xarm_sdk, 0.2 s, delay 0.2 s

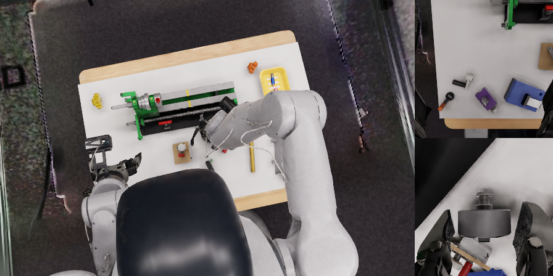R 357 -99 20, 14 17 -98, -74 -64 -22, 66. L 312 179 220, 56 0 -83, 1 -100 1, 121. Camera 155 -49 1361, 14 -3 -99, -20 -98 0
right.set_servo_cartesian([357.5, -99.2, 20.2, -167.5, 1.8, -48.8])
right.set_gripper_position(463)
left.set_servo_cartesian([311.7, 179.2, 220.0, 179.4, -34.2, 0.8])
left.set_gripper_position(850)

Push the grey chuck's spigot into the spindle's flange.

right.set_servo_cartesian([357.4, -99.5, 20.0, -167.6, 1.8, -48.8])
right.set_gripper_position(180)
left.set_servo_cartesian([311.7, 179.1, 219.9, 179.5, -34.2, 0.7])
